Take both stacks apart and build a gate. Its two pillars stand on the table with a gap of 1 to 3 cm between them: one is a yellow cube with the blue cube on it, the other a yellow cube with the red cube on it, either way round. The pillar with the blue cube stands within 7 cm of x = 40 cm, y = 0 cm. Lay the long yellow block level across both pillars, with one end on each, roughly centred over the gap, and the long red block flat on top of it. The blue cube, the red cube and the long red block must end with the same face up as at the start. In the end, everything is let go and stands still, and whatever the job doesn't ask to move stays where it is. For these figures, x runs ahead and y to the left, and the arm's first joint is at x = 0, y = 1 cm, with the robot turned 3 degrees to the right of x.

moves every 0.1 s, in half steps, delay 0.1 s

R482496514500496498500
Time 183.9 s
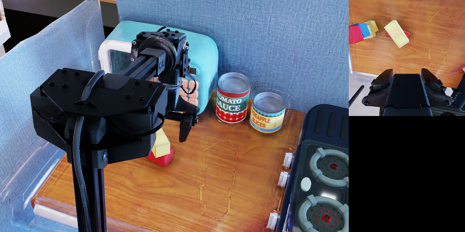C544 R498637383493600497402494519051

R462496523499490496500
R433492545499488494500
R413490558499486494500
R406496561499484496500
R409502558499484496500
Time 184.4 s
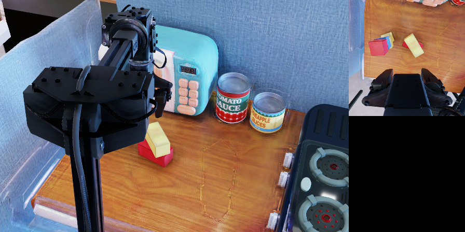C544 R483631395498600501401498514051

R435514541501486496500
R456522526500490498500
R480518511498494498500
R494512501
R496508497
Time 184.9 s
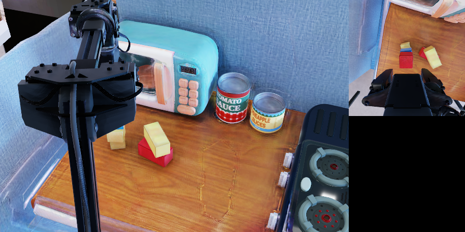C544 R474633402500600502400500509051

R496508497
R496508497
R496508497
R498506498
R498506498
R498504500
hold
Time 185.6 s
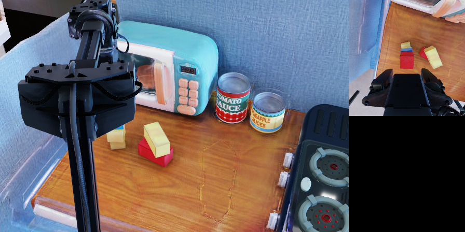C544 R474633401500600501400500508051

hold
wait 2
R509512507500502500500
R516524512502504500500
R513538506498504500500
R508546497
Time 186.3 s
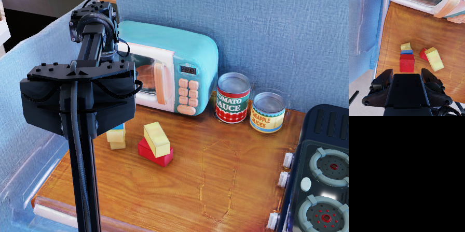C544 R474637403500600501400500509051

R505540495
R503530494
R504514499
R504504501
hold
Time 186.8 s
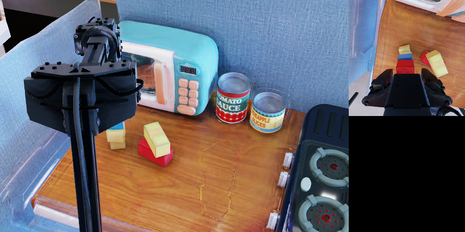C544 R474643402500600501400500509051

hold
R504502499
hold
hold
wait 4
R500500500500500500460
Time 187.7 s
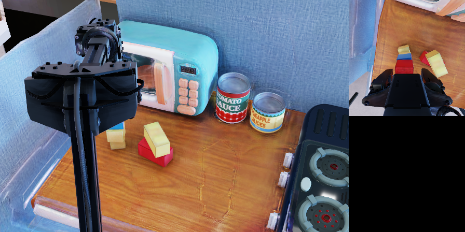C544 R475644402500600500400500509051

R500500500500500500460
R500500500500500500464
R500500500498500500473
R500500500500500500473
R500498502500498500473
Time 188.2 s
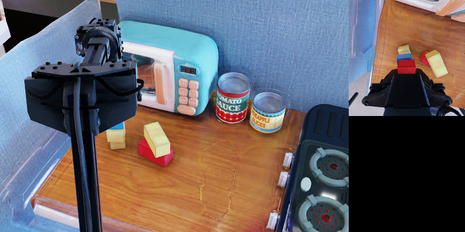C544 R475644402500600500400500509029

R499478490498496500490
R501458478498492502490
R501470450502484500490
R503484424506480501490
R503528426504476503490
R502564442504476501490
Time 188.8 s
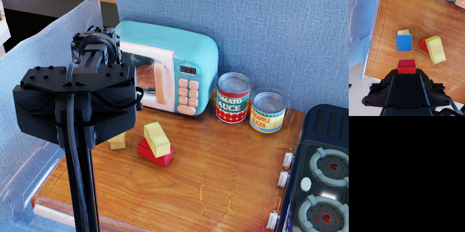C544 R476645388500600502400500492029

R502588460498478500490
R500594472494478501490
R500574486494482501490
R499550490494486499490
R498530498498492500490
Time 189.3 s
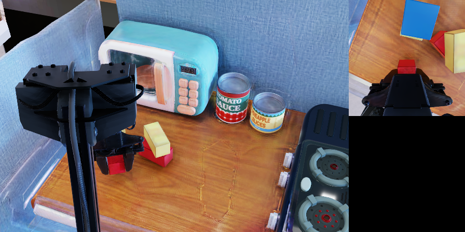C544 R476662384500600500403500477029

R500524498
R498520498
R499516496
R498508498
hold
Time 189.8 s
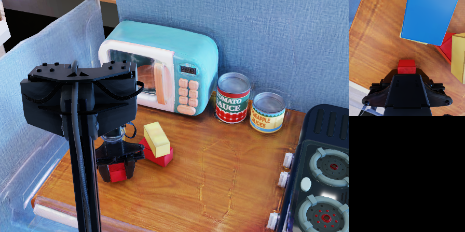C544 R476665384500600500403500476029

hold
hold
R500502500500498500524
R500500500500498500524
R500500500500500500519
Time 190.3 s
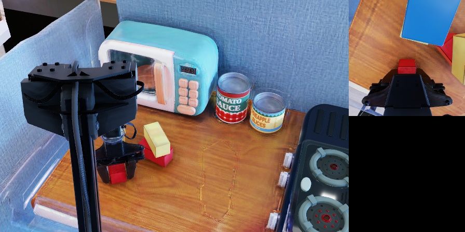C544 R476665384500600500403500476050

hold
hold
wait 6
R500476502
R497454504
R495432520502506500500
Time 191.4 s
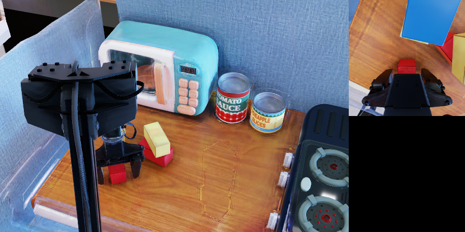C544 R476663383500600498403500476051

R495414536504512501500
R493416560504516501500
R492426572500518502500
R491444576500518502500
R492462570500516500500
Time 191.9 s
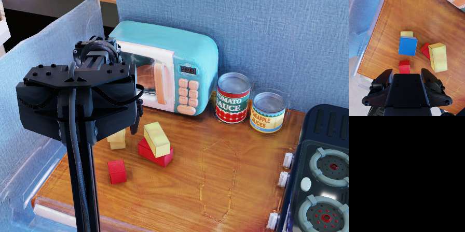C544 R475642398501600499401501488051

R493490548500514500500
R493512531502512502500
R494512513500506502500
R493502505
R495496503
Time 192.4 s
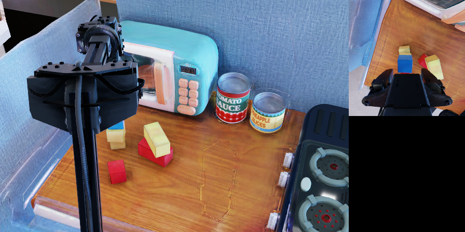C544 R475644403501600498400501494051

R496496501
R498496502
R497496504
R498496502
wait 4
R498522502
R498546502502502500500
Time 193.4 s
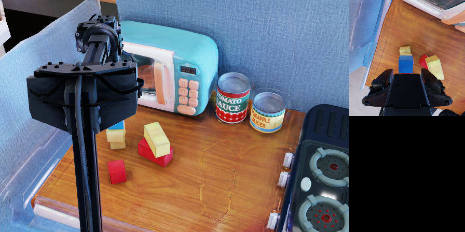C544 R475644404500600499400500495051

R498548498
R499542492
R501522494
R501510494
R501506496
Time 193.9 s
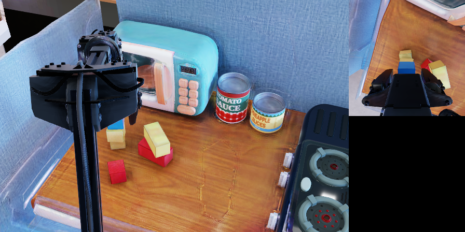C544 R474650404500600500400500495051

R501506496
R501506496
R501506496
hold
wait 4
R502500498500500500460
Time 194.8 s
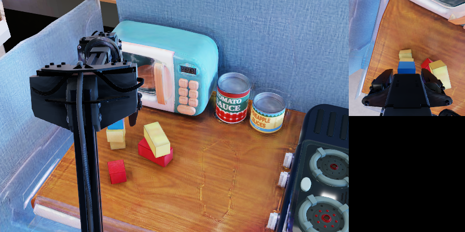C544 R474651404500600499400500495051

R500500500500500500460
R500500500500500500464
R500498502500500500472
R500498502500500500473
R500500500500500500472
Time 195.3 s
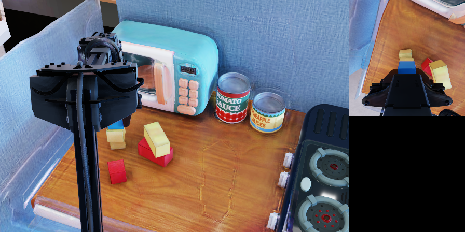C544 R474651404500600499400500495029

R507474497500498500490
R515444496502496500490
R544448472504494501490
R566452449506490501490
R587476432504492501490
R593496429504492501490
R589522430502494500490
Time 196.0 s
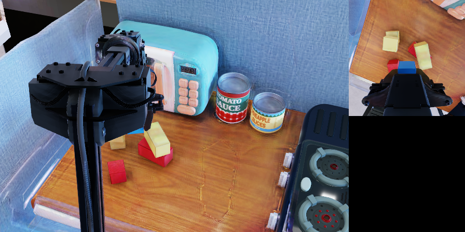C544 R488645390500600498401500484029

R584540433504496501490
R565564445500494500490
R547580456496494499490
R526564475496494501490
R510548485496494501490
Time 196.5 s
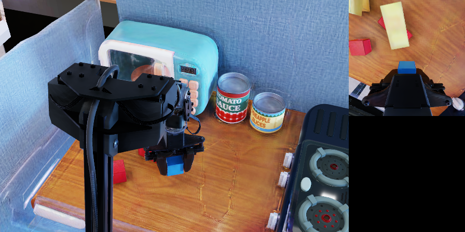C544 R502659379500600499403499477029

R507530495
R503524494
R503518496
R503514496
R504508499
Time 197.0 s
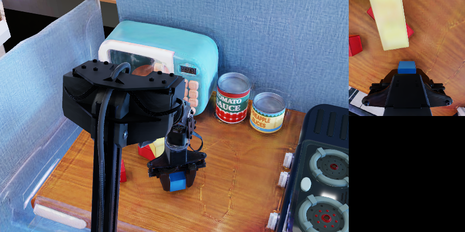C544 R502665379500600499403500476029

R504504499
R502500498
hold
hold
hold
R502500500500500500524
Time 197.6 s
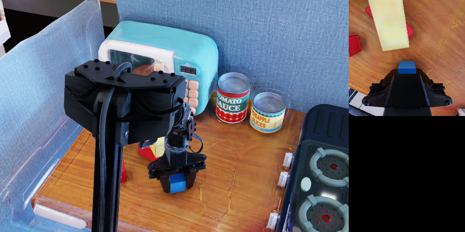C544 R502665379500600499403499476029

R502500498500500500524
R502500498500500500519
hold
hold
hold
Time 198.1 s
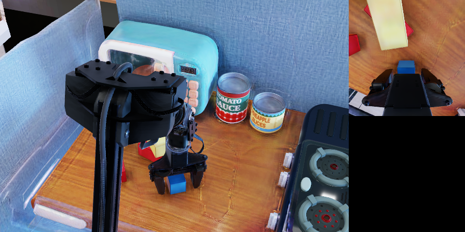C544 R503665379500600499403499475051

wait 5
R499476504
R501450506
R481434521502506498500
R462422539504510499500
R435440555502512500500
R417458569500512498500
